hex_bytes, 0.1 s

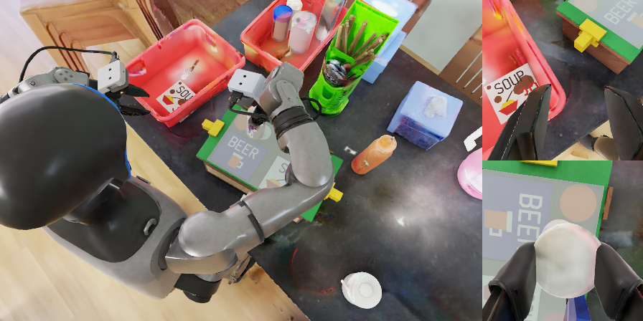R 30 630 340, -32 94 10, 41 5 91, 35. L -221 609 364, 78 62 12, 16 -2 -99, 40. Camera 809, -1 94 35, 100 1 0

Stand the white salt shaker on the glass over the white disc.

7FC81D80380180F7F7C3180080080080080080083F
